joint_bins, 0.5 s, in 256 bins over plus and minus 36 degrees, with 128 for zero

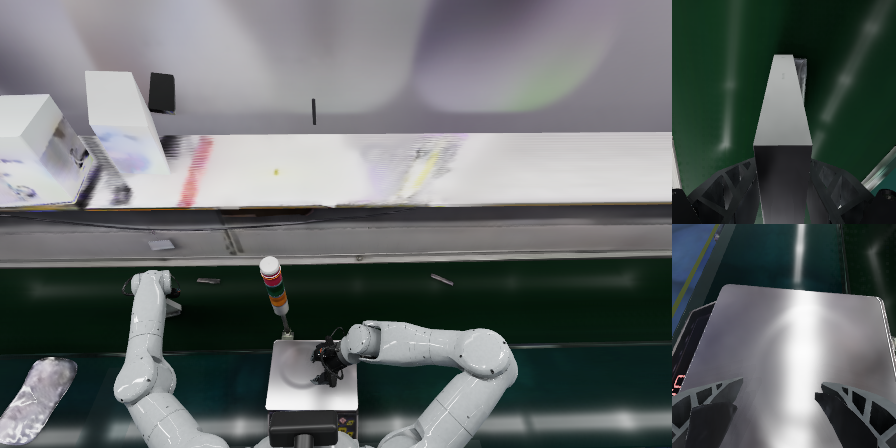R joints -148 43 132 -126 75 14 21, 286 2 158, -5 64 -76, 100 7 0, 58. L joints 14 -40 -21 -36 32 6 -71, 542 610 132, 20 39 -90, -92 -25 -31, 22. Camera -56 -52 1235, 67 -2 -74, -2 -100 1

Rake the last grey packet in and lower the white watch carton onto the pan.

128 128 128 128 128 128 128 183 138 163 129 80 119 100 123 0
